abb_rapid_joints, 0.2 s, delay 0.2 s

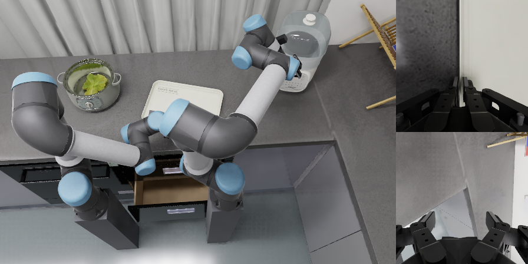R joints -214 -99 107 -105 -130 -17, 352 -571 1011, -28 -59 -75, -24 -72 66, 76. L joints -257 -85 136 -156 -66 212, 328 -70 739, 45 -13 -88, 85 -24 47, 6. Camera -409 -144 1917, 51 -4 -86, -7 -100 0
T_ROB_R: MoveAbsJ [-214.3,-99.3,106.6,-105.0,-130.5,-17.3], vmax, fine, tool0;
T_ROB_R: g_MoveTo 76.0;
T_ROB_L: MoveAbsJ [-256.7,-85.0,136.5,-155.9,-65.8,211.9], vmax, fine, tool0;
T_ROB_L: g_MoveTo 6.1;

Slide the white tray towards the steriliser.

T_ROB_R: MoveAbsJ [-186.7,-114.0,134.2,-116.2,-155.3,-25.6], vmax, fine, tool0;
T_ROB_R: g_MoveTo 65.4;
T_ROB_L: MoveAbsJ [-263.6,-94.7,145.3,-152.9,-64.8,207.0], vmax, fine, tool0;
T_ROB_L: g_MoveTo 0.0;
